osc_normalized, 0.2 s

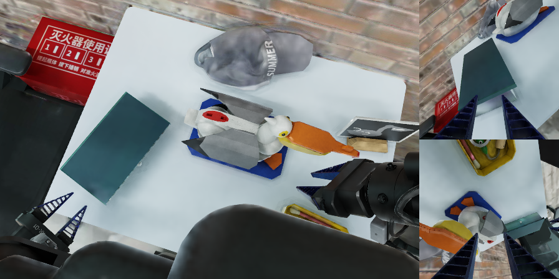R 272 -118 204, 2 45 -89, -82 52 24, 43. L 105 332 94, 89 -32 -33, -45 -76 -47, 40. Camera 128 35 872, 25 8 -97, 29 -96 0

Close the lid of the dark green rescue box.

[0.000, 0.000, 0.000, 0.000, 0.000, 0.000, 0.15, -0.116, 0.038, 0.076, 0.000, 0.005, 0.000, 0.20]
